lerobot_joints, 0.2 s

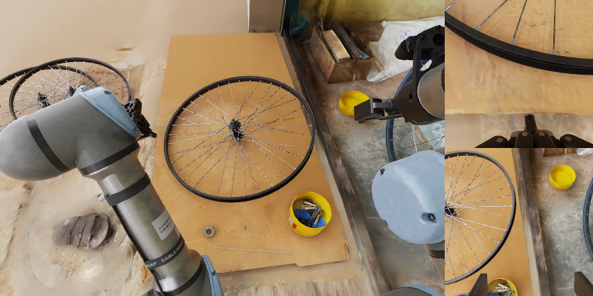R joints -73 -55 -110 -78 81 15, 379 -291 446, 48 -2 -88, -1 -100 2, 88. L joints -56 -133 -85 -68 59 121, 671 351 17, 8 -56 -82, -99 -14 0, 0. Camera 13 3 871, 57 6 -82, 3 -100 -5
{"right_j1.pos": -72.9, "right_j2.pos": -54.7, "right_j3.pos": -110.3, "right_j4.pos": -77.9, "right_j5.pos": 81.1, "right_j6.pos": 14.8, "right_grip.pos": 100, "left_j1.pos": -55.6, "left_j2.pos": -133.2, "left_j3.pos": -85.2, "left_j4.pos": -68.5, "left_j5.pos": 59.1, "left_j6.pos": 120.6, "left_grip.pos": 0}

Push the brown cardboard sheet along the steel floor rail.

{"right_j1.pos": -72.9, "right_j2.pos": -54.7, "right_j3.pos": -110.3, "right_j4.pos": -77.9, "right_j5.pos": 81.1, "right_j6.pos": 14.8, "right_grip.pos": 100, "left_j1.pos": -56.2, "left_j2.pos": -132.9, "left_j3.pos": -86.0, "left_j4.pos": -67.9, "left_j5.pos": 58.8, "left_j6.pos": 120.0, "left_grip.pos": 0}
